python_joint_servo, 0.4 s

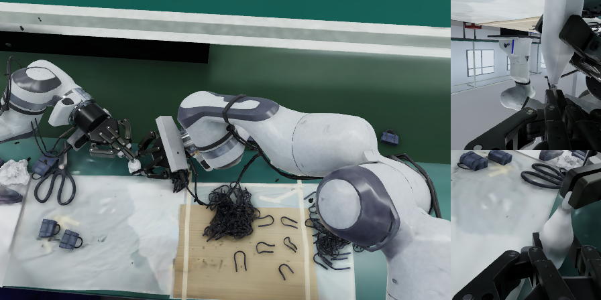R joints 2 63 40 -92 50 142 35, 497 242 39, -27 86 -44, 89 40 23, 31. L joints 43 66 -39 -82 -18 77 134, 493 236 110, -60 -79 -14, 80 -61 0, 5. Camera 95 -28 1019, 43 3 -90, 8 -100 0
right.servo_j([0.028, 1.107, 0.707, -1.602, 0.880, 2.486, 0.619])
right.gripper.move(0.031)
left.servo_j([0.756, 1.152, -0.680, -1.437, -0.313, 1.340, 2.337])
left.gripper.move(0.005)

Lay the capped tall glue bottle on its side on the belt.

right.servo_j([0.030, 1.107, 0.707, -1.602, 0.880, 2.486, 0.619])
right.gripper.move(0.000)
left.servo_j([0.752, 1.158, -0.671, -1.430, -0.309, 1.339, 2.343])
left.gripper.move(0.000)
